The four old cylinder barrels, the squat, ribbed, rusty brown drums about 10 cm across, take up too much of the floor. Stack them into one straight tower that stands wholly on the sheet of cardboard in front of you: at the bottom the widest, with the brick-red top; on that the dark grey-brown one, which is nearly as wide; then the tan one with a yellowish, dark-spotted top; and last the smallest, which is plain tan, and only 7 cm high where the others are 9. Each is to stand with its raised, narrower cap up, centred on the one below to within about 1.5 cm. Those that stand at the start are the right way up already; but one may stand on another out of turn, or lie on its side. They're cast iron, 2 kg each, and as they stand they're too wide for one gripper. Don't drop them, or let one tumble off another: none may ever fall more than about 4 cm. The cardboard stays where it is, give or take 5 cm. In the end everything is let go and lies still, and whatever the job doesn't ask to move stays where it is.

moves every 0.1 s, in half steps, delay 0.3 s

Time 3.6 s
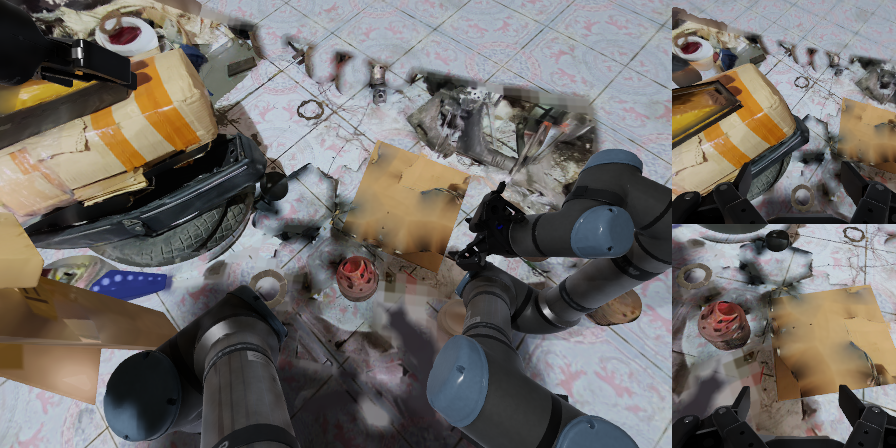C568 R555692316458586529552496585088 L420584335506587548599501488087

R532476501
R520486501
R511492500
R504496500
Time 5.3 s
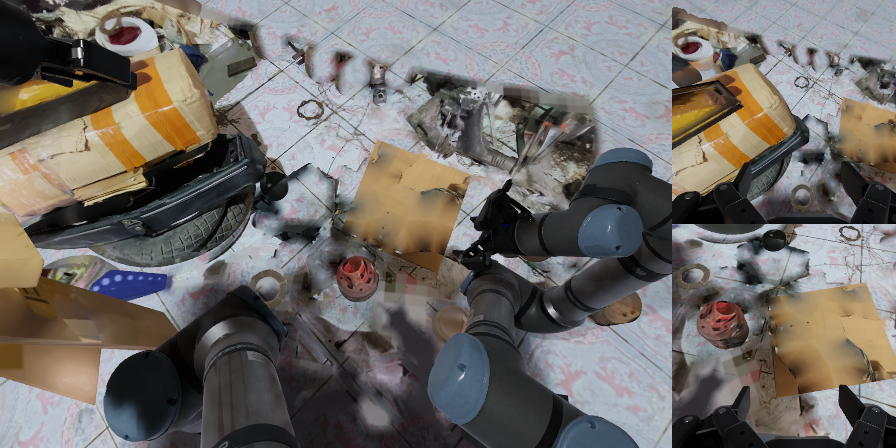C568 R560688316459586530554496584088 L420584335506587548599501488087

R653360442495530493500
R657344424495534493500
R654332404493536494500
R645320386493538494500
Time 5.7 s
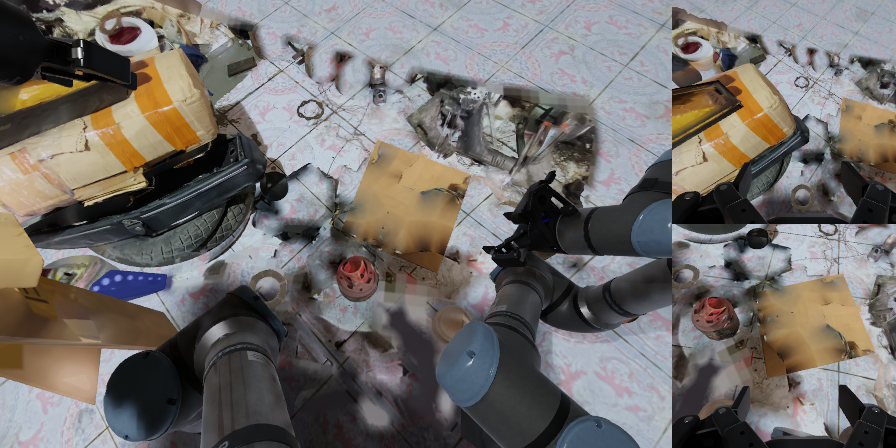C568 R573677314464587533561496579088 L420584335506587548599501488087

R628312368494540496500
R588354394495530498500
R568350387495532498500
R549346381495534498500
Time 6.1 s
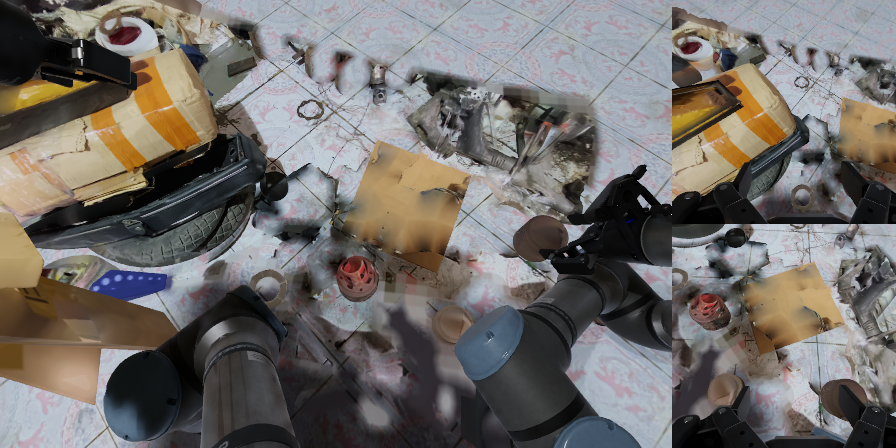C568 R594655301472589535573496568088 L420584335506587548599501488087

R530330371495538498500
R510318368494542500500
R483314376494544502500
R457318397495544504500
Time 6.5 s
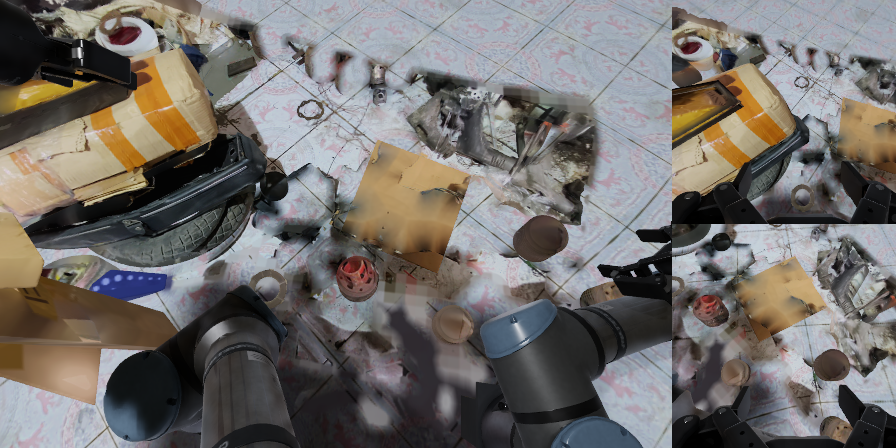C568 R602639289477590537581496559088 L420584335506587548599501488087

R435326424497546503500
R421338455499544503500
R413352490501544504500
R414368526501544504500
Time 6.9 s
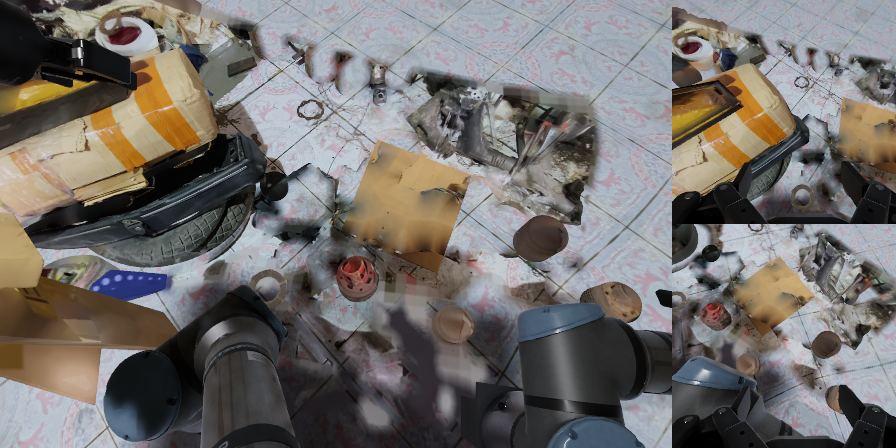C568 R601614272485591538591498542088 L420584335506587548599501488087

R422384559503542503500
R436400590504542505500
R452416612505540502500
R474432629505538502500
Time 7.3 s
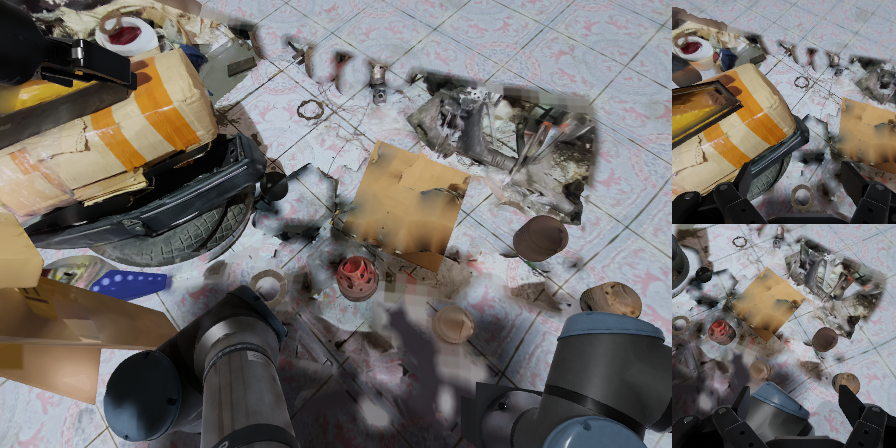C568 R591596271491591541597499524088 L420584335506587548599501488087

R500448643507536502500
R522462648509534501500
R542472645508532499500
R556482637508528499500
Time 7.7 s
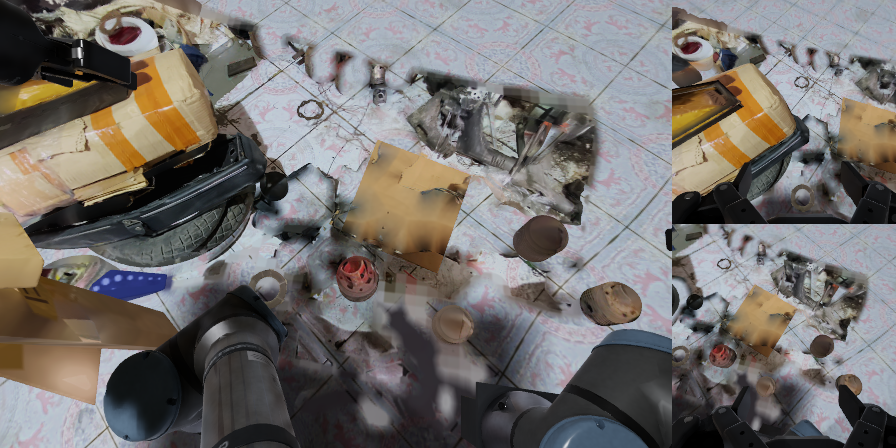C568 R585586284497590543600500508088 L420584335506587548599501488087

R565490623506526500500
R568496607506522498500
R566500590506518498500
R557502571504514499500
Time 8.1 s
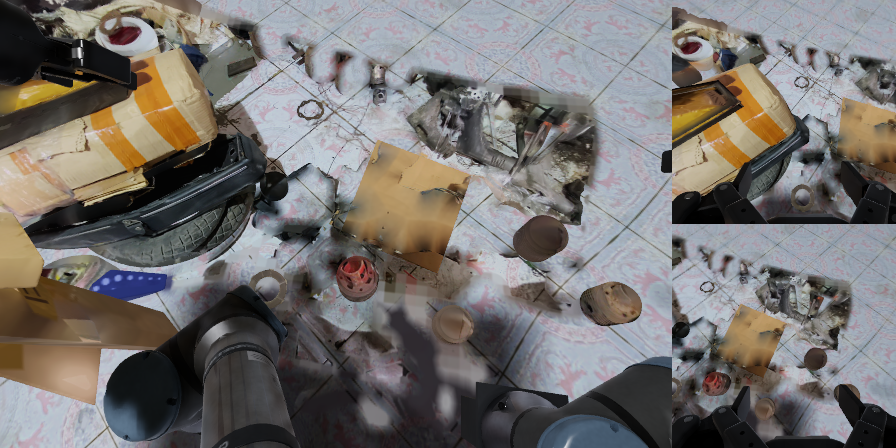C568 R589583301502589546600500495088 L420584335506587548599501488087

R544502550504510499500
R529502532502506499500
R517500517
R510500509
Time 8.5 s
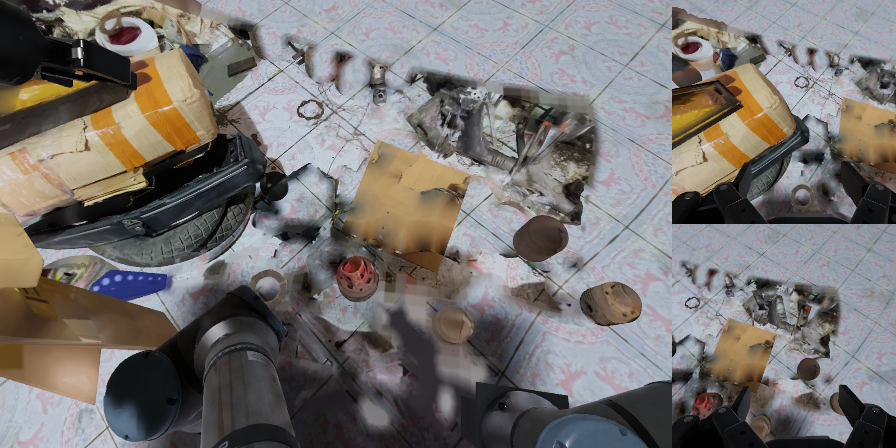C568 R597583311506588548599499488088 L420584335506587548599501488087

R506500504
hold
hold
hold
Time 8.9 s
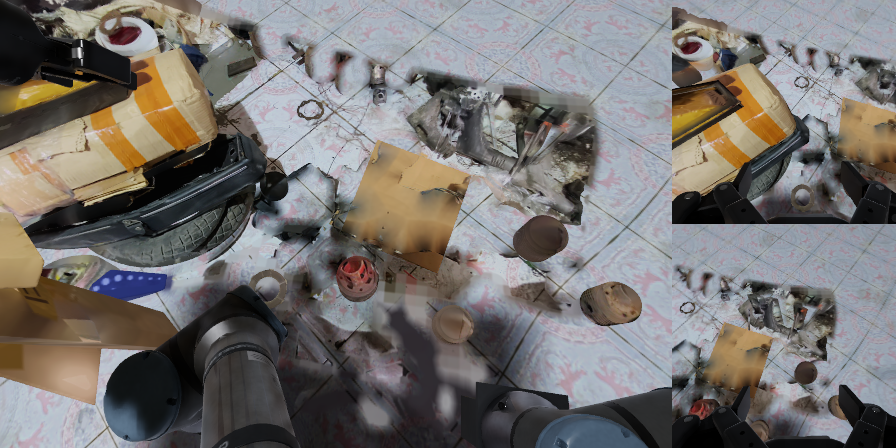C568 R599583313507588548599499486088 L420584335506587548599501488087

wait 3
R497502503
R487512518500496500500
R474526540498490501500
R456546566498482501500
R436568590496474501500
R418592612496468501500
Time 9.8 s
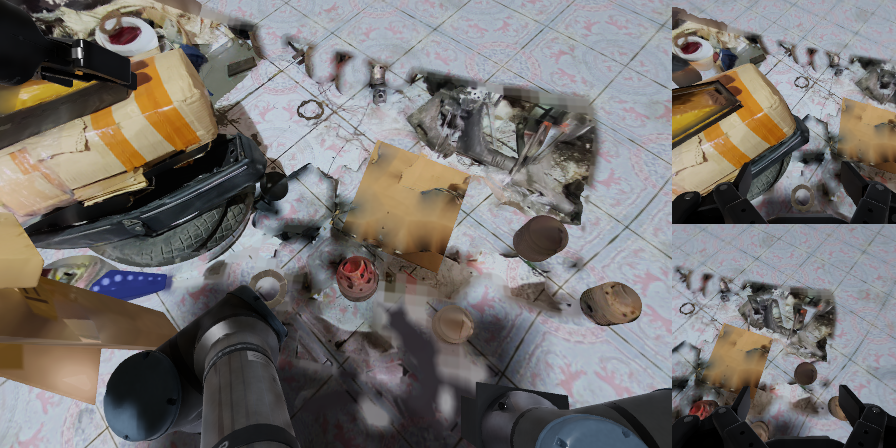C568 R599583314507587548599499487088 L420584335506587548599501488087

R399616630496460501500
R384642640496454501500
R368666644496448501500
R395634608496458501500
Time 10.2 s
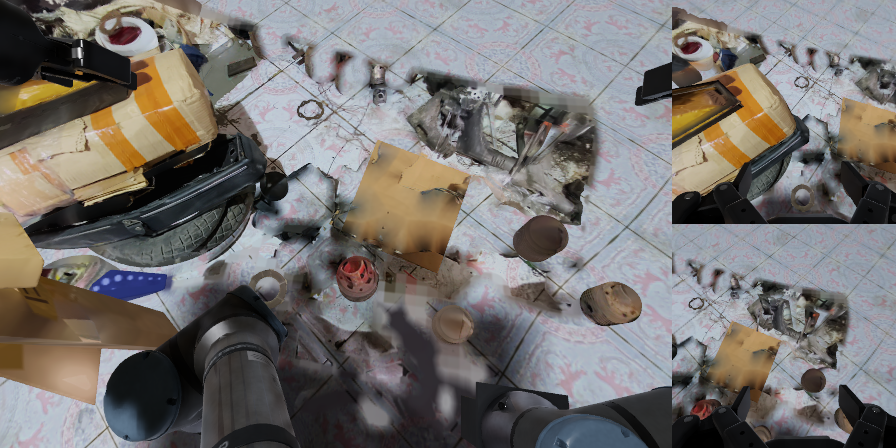C568 R591592326501588547600500498088 L420584335506587548599501488087

R387652602496456501500
R378670595498452501500
R361700591498444501500
R389664568498454501500
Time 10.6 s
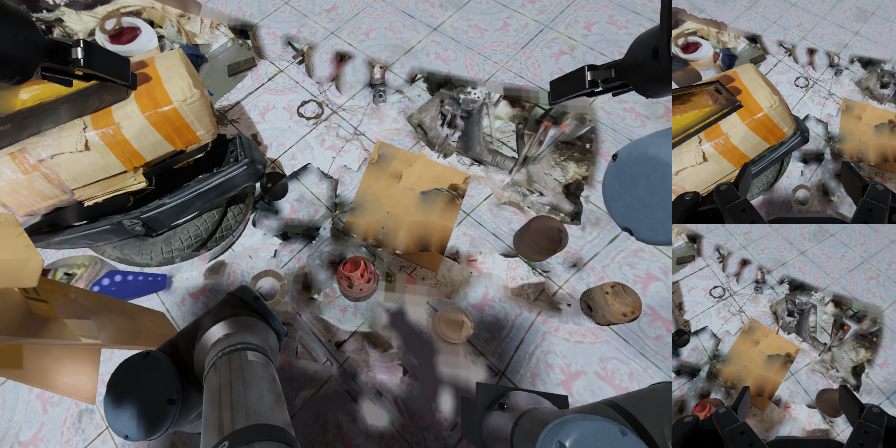C568 R577609342492589545598501517088 L420584335506587548599501488087

R382682555499450503500
R378696540501446504500
R367720527501440504500
R394678514501452504500
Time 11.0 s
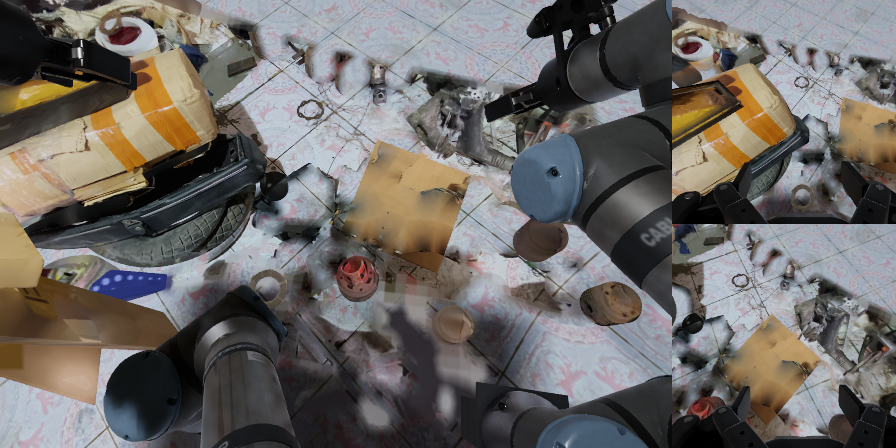C568 R562630352482589542593501537088 L420584335506587548599501488087

R392686496503448503500
R395690477504446505500
R390704458505440507500
R393710438505438507500
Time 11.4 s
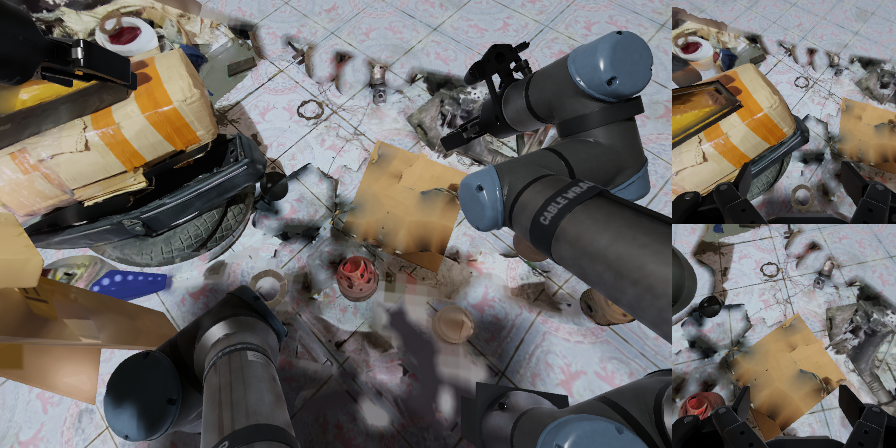C568 R548653356472588538582502557088 L420584335506587548599501488087

R399704418507438508500
R411690405507440508500
R422672395507442508500
R436650392507446508500
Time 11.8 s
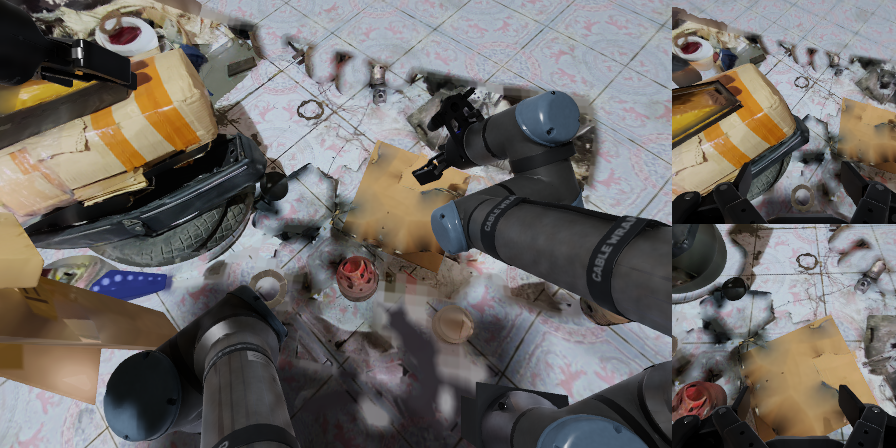C568 R535678352461587531566503575088 L420584335506587548599501488087

R447628394507452508500
R458606400507458508500
R469586411507464506500
R476566426506472504500
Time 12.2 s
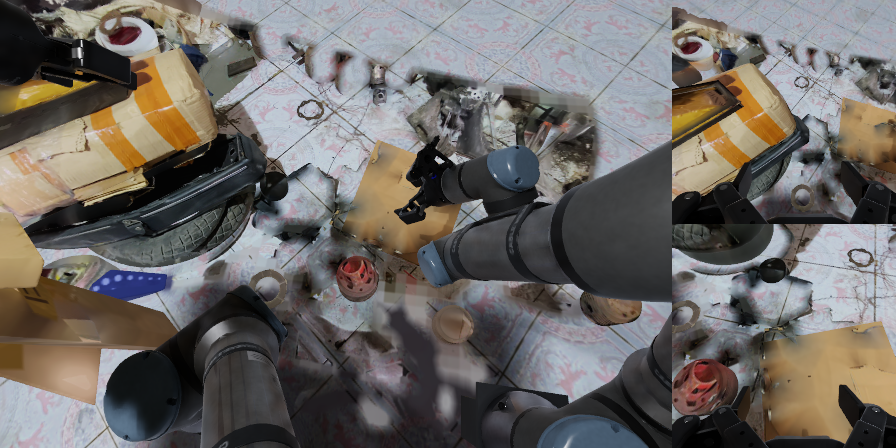C568 R526698340452584524546502589088 L420584335506587548599501488087

R483546444503480503500
R490528463503486501500
R494516479501492502500
R498508488
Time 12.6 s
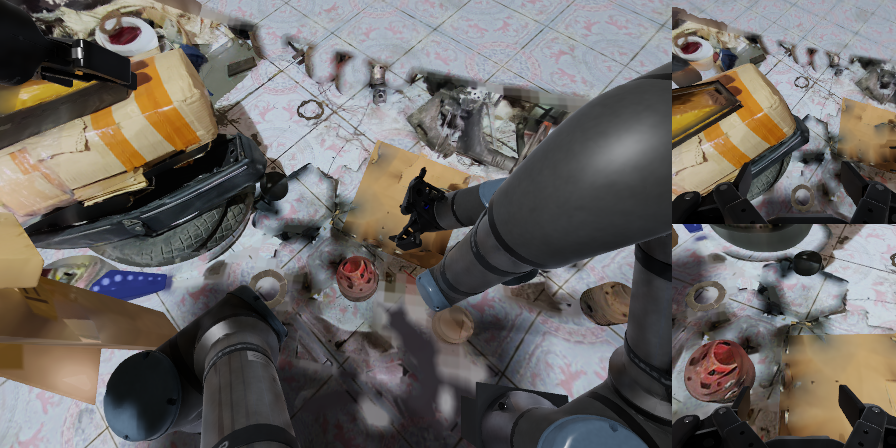C568 R522707331447582519535500594088 L420584335506587548599501488087

R499504492
R500502496
hold
hold
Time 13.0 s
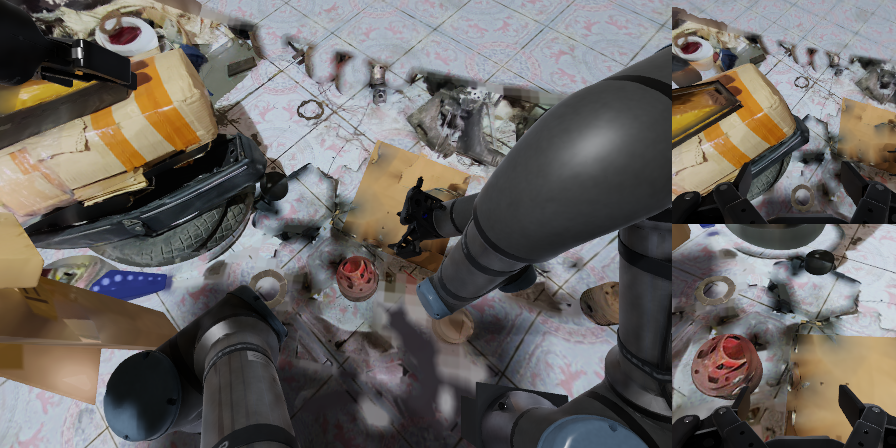C568 R521709327445582517530500595088 L420584335506587548599501488087

L505514507500506500500
L520554520497522499500
L545610539497544499500
L578676550497570497500
L616732548499592496500
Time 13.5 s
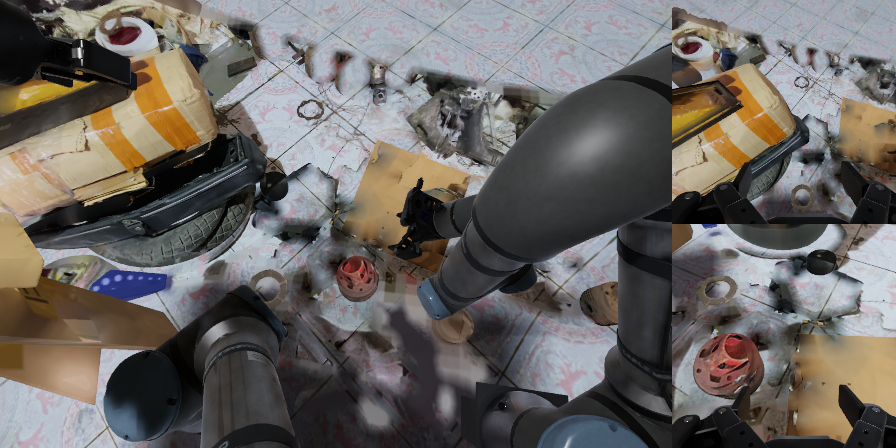C568 R521710327445582517530500595088 L420585335506587548599501486087

L601694535499576496500
L628718516500584496500
L644726491503588492500
L618680485504570494500
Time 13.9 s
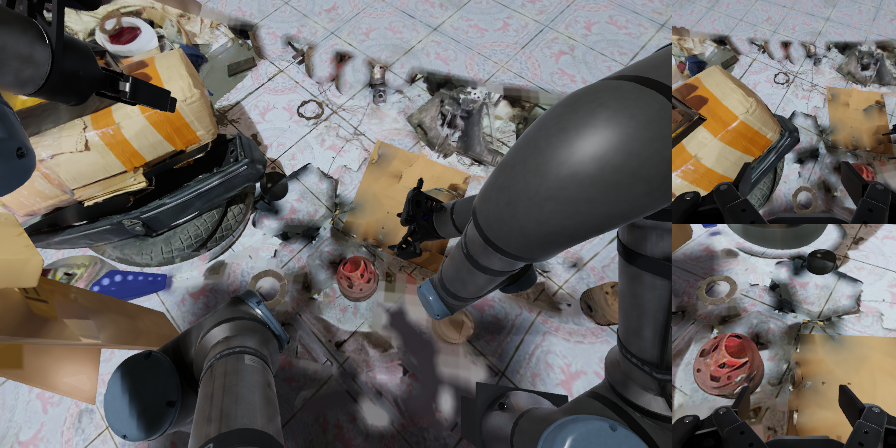C568 R521710327445582517530500595088 L429606341521588543591499458087

L628682467505572492500
L622662456505566492500
L605634454506556493500
L576596463504540494500
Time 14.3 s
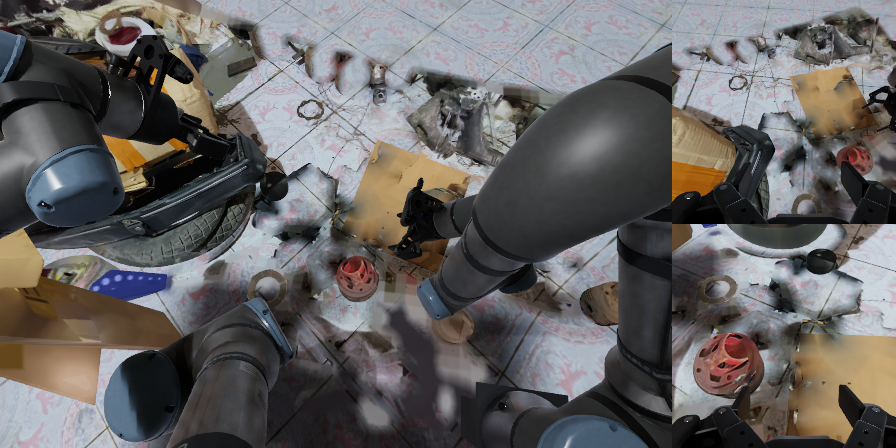C568 R521710327445582517530500595088 L444630341535587535573498431087

L548558475503524497500
L527532486501514497500
L514516492500506500500
L507508497
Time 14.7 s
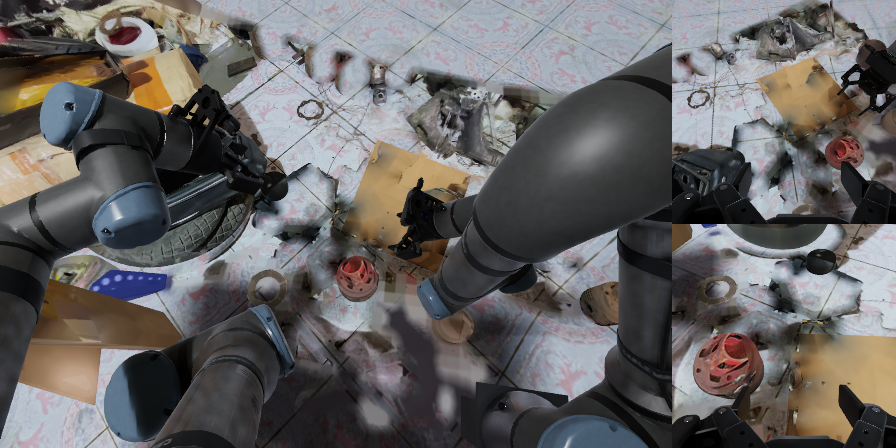C568 R521710327445582517530500595088 L456645336545585528556498417087

L504504499
hold
hold
hold
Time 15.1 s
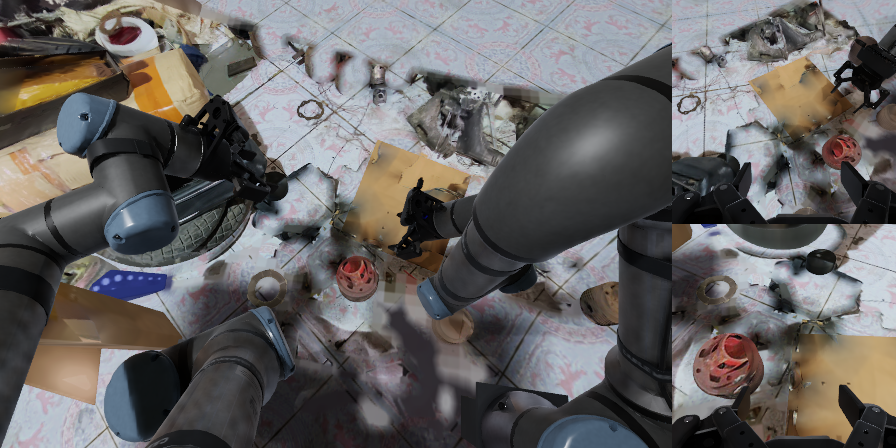C568 R521710327445582517530500595088 L458647336545585527554498416087

L501504502500502500500
L508514510500510500500
L520534520500520500500
L535558532502534499500
L553584540502548499500
L572612543502560499500
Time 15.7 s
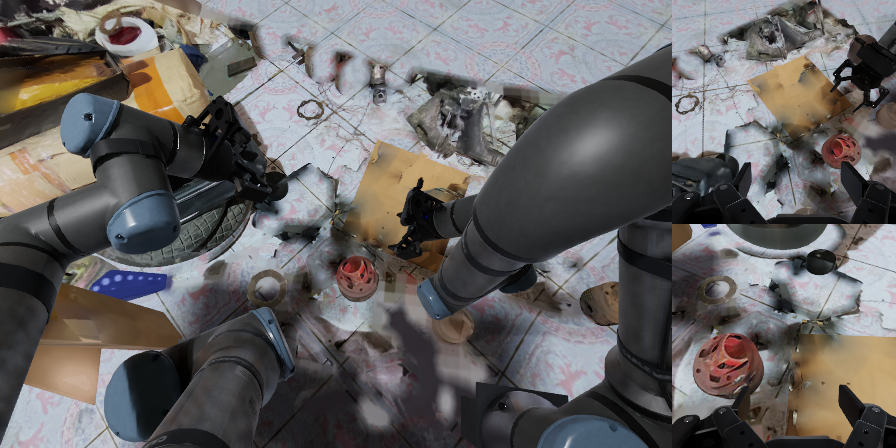C568 R521710327445582517530500595088 L458648336546585526552498415087

L588642542501568497500
L604668533503574497500
L617690520502578495500
L625704502504580494500
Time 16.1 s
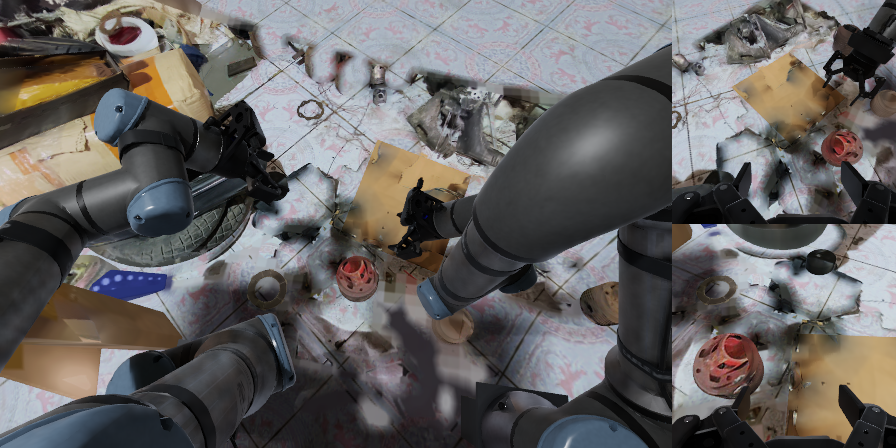C568 R521710327445582517530500595088 L464657340550585518537498407087

L626710482503578492500
L622706467503572492500
L609690455502564493500
L591662453502552493500
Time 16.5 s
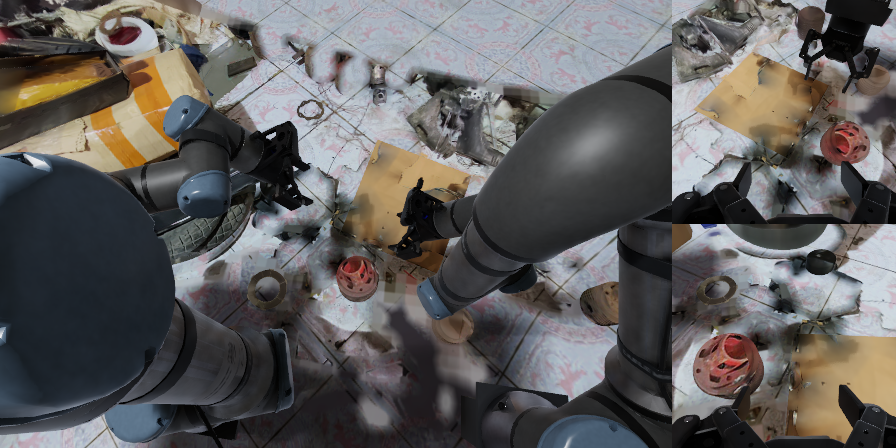C568 R521710327445582517530500595088 L479682343554584499502498400087

L566622460500540496500
L543578471501526497500
L524544485501514497500
L512522493501508497500
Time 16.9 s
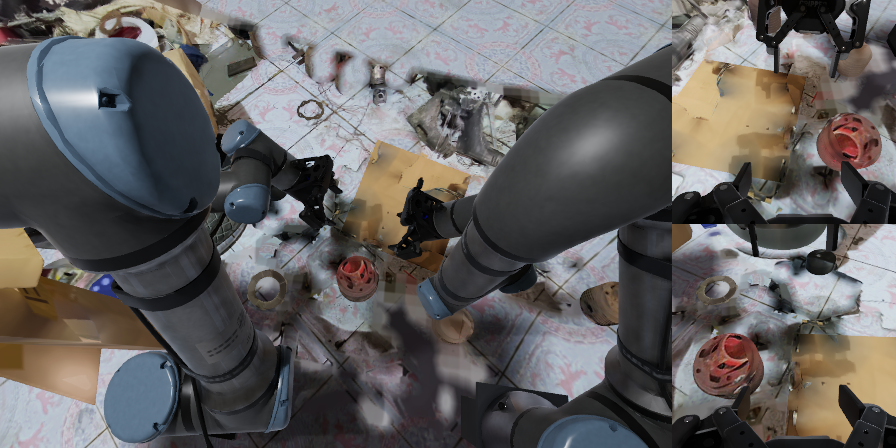C568 R521710327445582517530500595088 L491704337555582486476499403087

L506510498
L503504501
hold
hold
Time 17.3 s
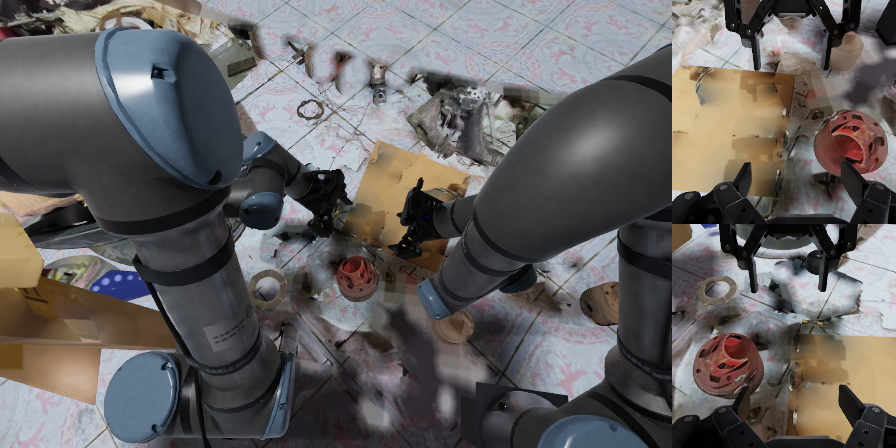C568 R521710327445582517530500595088 L494709335555582483470500405087

R496506489 L497504493
R492510479 L493508481
R488514468 L489512470
R488518462 L487516460
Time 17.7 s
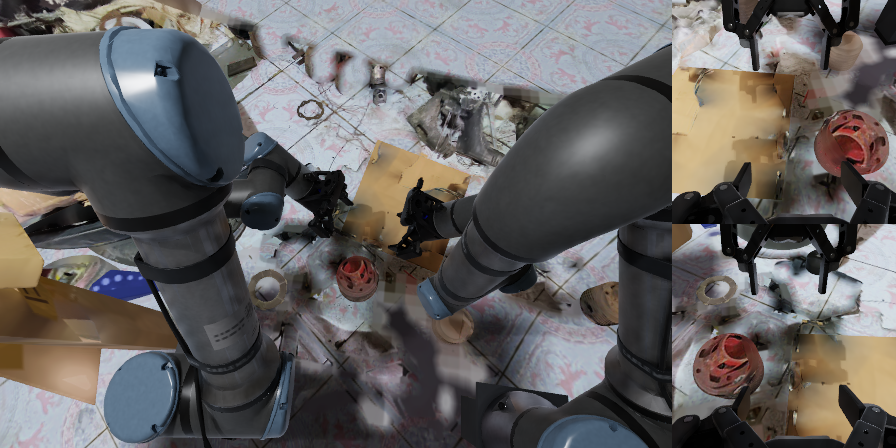C568 R521710327445582517530500595088 L494710335555582482469500405087

R486520458 L486518456
R486520456 L485520454
R486520456 L483520455
R486520456 L483520455
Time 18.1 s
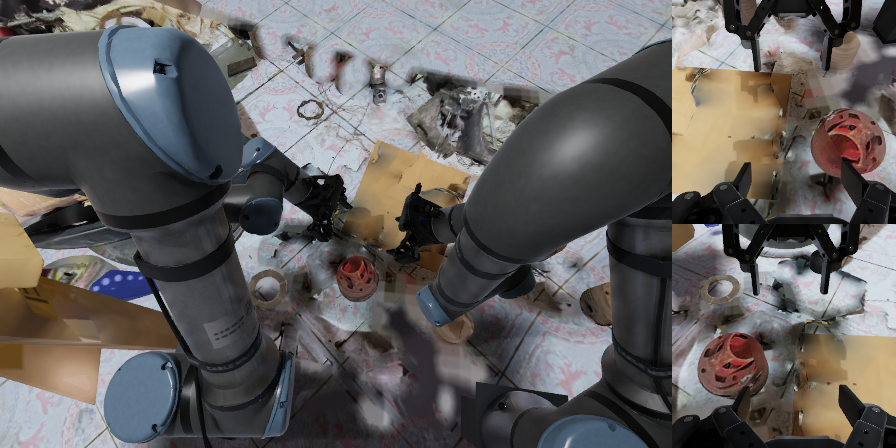C568 R520711323445582517530500595088 L493711332555582483469500405087

R488520457 L483518455
R488520457 L483518455
R488520457 L486518456
R488518457 L486518456
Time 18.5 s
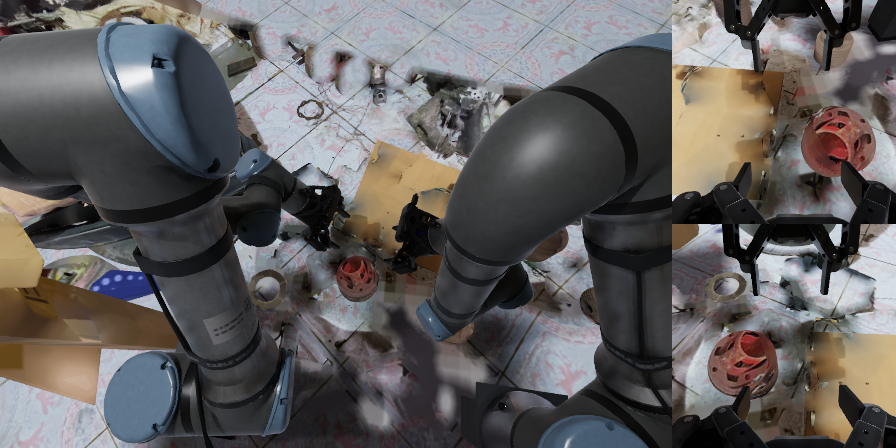C568 R518714318445582517530500595088 L492714327555582483469500405087

R487518460 L486518458
R488516464 L488516462
R489516466 L487514464
R491514469 L488514468
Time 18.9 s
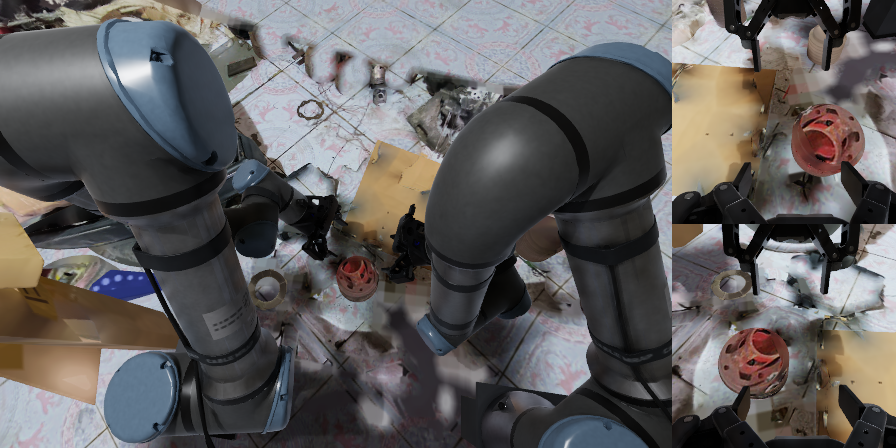C568 R516716313445582517530500595088 L490716322555582483469500405087

R492512473 L489512472
R493512475 L490512474
R493510477 L491510476
R496508482 L492508479
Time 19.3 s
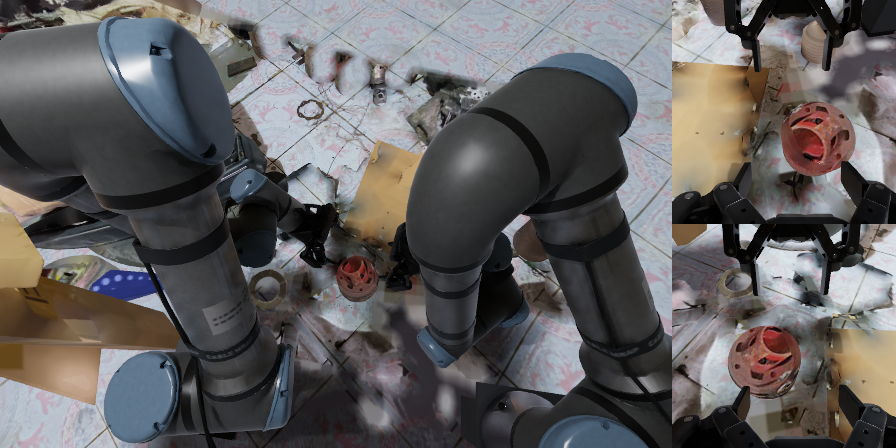C568 R515717309445582517530500595088 L489717318555582483469500405087

R496508484 L493506481
R497508486 L494506483
R497508486 L494506485
R497506486 L494506485
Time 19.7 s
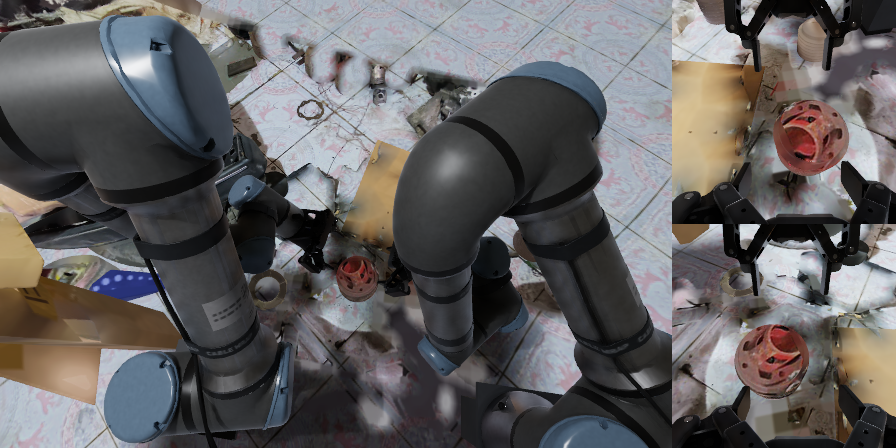C568 R514718307445582517530500595088 L488718316555582483469500405087

R497506486 L494506485
R498506488 L495504487
R498506488 L495504487
R496504491 L496504489
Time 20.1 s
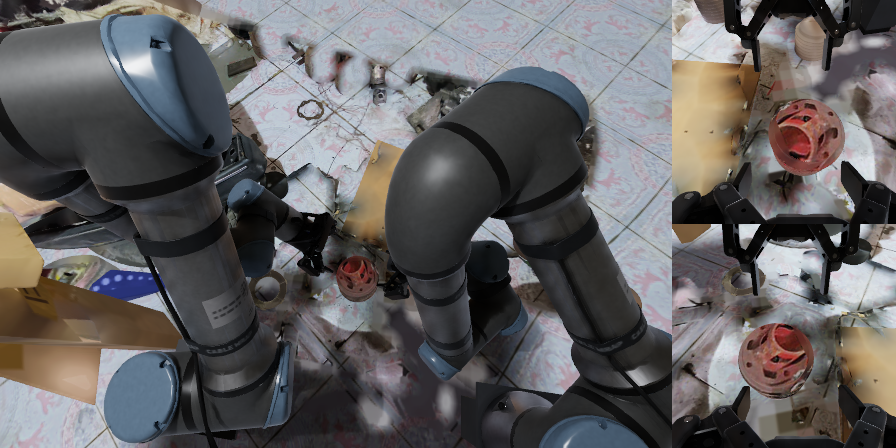C568 R514719305445582517530500595088 L487719314555582483469500405087

R496504491 L496504489
R497504493 L496504491
R499504492 L496504491
R499504492 L496504491
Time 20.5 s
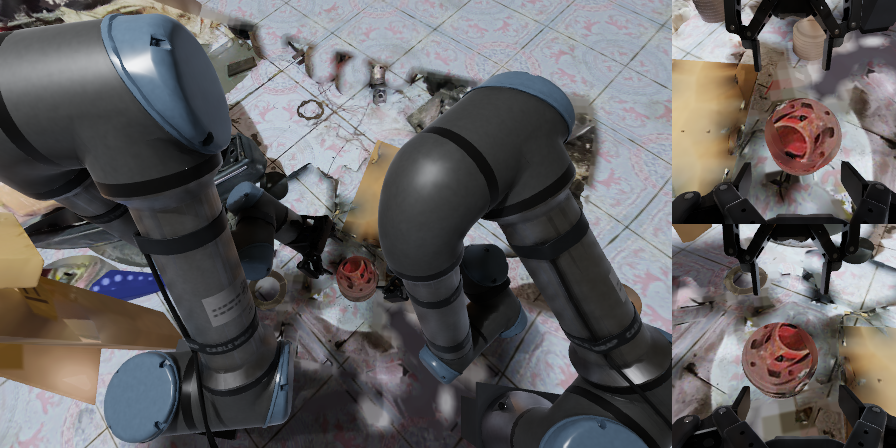C568 R513720304445582517530500595088 L487720313555582483469500405087

R499504492 L496504491
R499504492 L496504491
R499504492 L496502489
R499504492 L496502489
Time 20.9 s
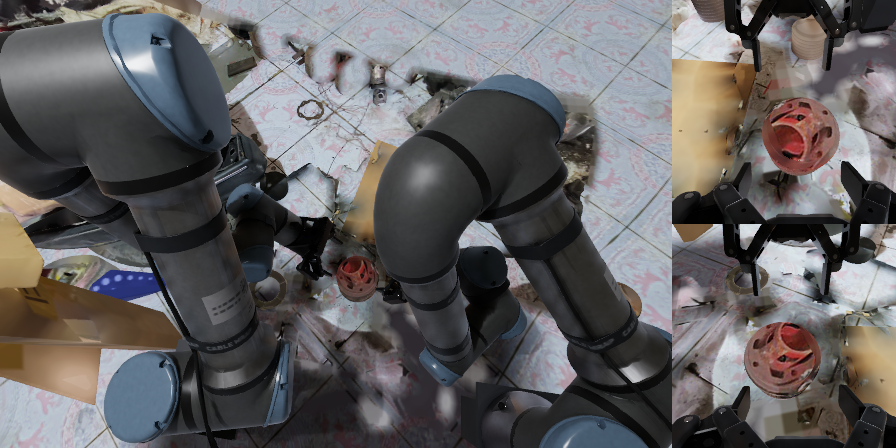C568 R513720303445582517530500595088 L487720312555582483469500405087

R497504493 L496502489
R498504494 L496502491
R499502496 L498502494
L499502496
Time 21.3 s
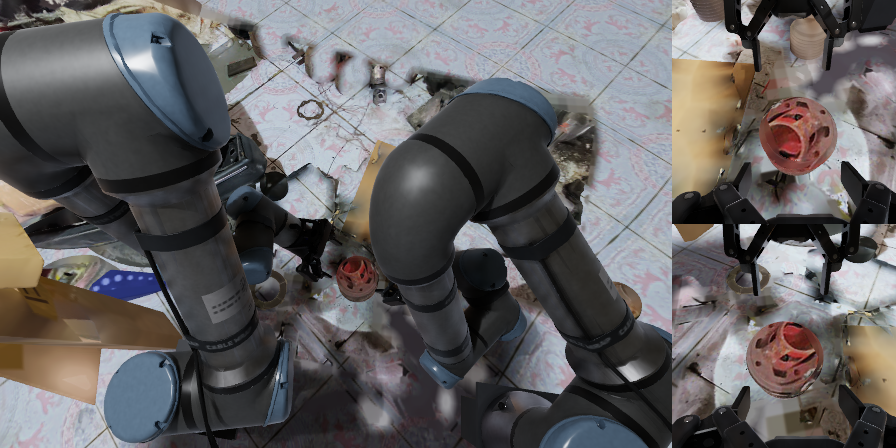C568 R513721302445582517530500595088 L486721311555582483469500405087

hold
hold
R499514498 L499512496499498503500
R499526496499500498500 L500524496
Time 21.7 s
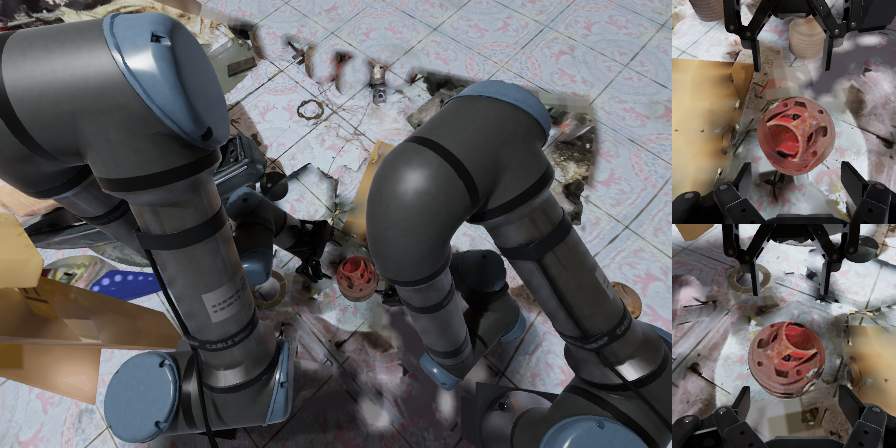C568 R513721302445582517530500595088 L486721310555582483470500405087

R497536497 L500534496501500504500
R497542497499500496500 L502542495
R495546498 L502546495501500504500
R495548498499500496500 L501548497
R495550498 L501548497501500504500
R495548498499500496500 L501548497
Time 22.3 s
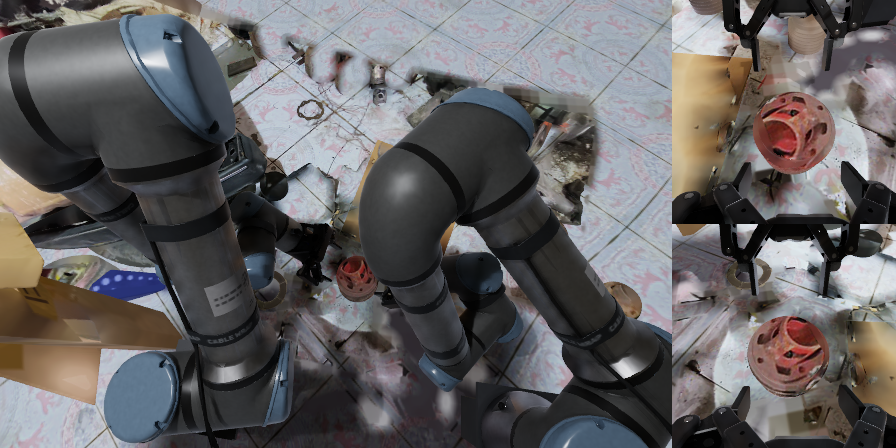C568 R512725301446583517530500595088 L486725309554582483470500405087

R495548498499500496489 L503548497501500504488
R496548500499500498489 L504550499501500502488
R496550500499500498489 L504550499501500502488
R496550501 L504550500
